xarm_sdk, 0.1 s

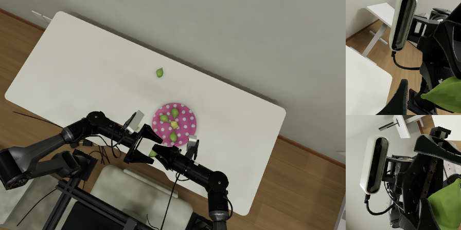R 217 -1 387, 1 99 -14, -38 -13 -92, 35. L 213 9 382, 3 -99 -10, -79 -9 61, 81. Camera 234 -54 1097, 16 8 -98, 46 -89 0
right.set_servo_cartesian([216.6, -0.8, 386.7, -98.8, 21.7, -4.0])
right.set_gripper_position(299)
left.set_servo_cartesian([213.1, 8.9, 381.6, 99.4, -51.7, -5.4])
left.set_gripper_position(691)

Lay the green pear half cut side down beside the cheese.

right.set_servo_cartesian([216.1, -10.5, 386.6, -99.3, 21.5, -4.5])
right.set_gripper_position(244)
left.set_servo_cartesian([212.1, 17.2, 381.9, 99.9, -51.9, -5.3])
left.set_gripper_position(696)
